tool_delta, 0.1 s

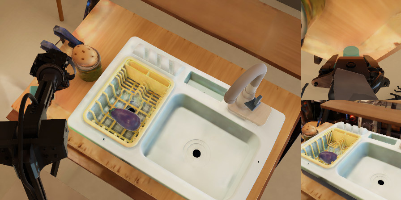R -251 790 377, -40 92 -2, 7 1 -100, 50. Camera 790, 0 91 41, 100 0 0

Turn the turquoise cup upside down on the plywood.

R505502500499496502469
